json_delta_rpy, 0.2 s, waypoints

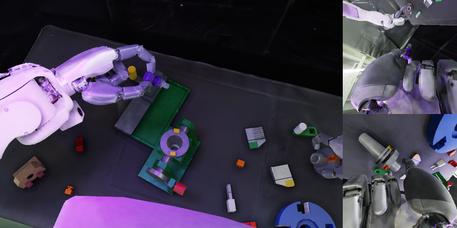R 464 -332 57, 0 13 -99, -99 -14 -1, 50, tips -50 -63 202, -46 -122 202, -21 -75 99, -2 -79 92, 15 -87 82. L 445 108 326, 14 -88 -46, 99 12 8, 15, tips -42 86 194, -42 110 196, -20 75 102, 0 77 96, 19 83 84. Camera 187 3 796, 38 9 -92, 24 -97 0

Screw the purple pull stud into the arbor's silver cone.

{"right": {"position": {"x": 0.0, "y": 1.1, "z": -3.9}, "rotation": {"roll": 0.0, "pitch": 0.0, "yaw": -0.1}, "grip": 0.54, "thumb": {"thumb_x": 0.4, "thumb_y": -0.9, "thumb_z": -0.1}, "index": {"index_x": 0.1, "index_y": 0.2, "index_z": 0.0}}, "left": {"position": {"x": -0.1, "y": 0.1, "z": -0.1}, "grip": 0.00, "thumb": {"thumb_x": -0.1, "thumb_y": -0.1, "thumb_z": 0.1}, "ring": {"ring_x": 0.0, "ring_y": 0.1, "ring_z": -0.1}}}
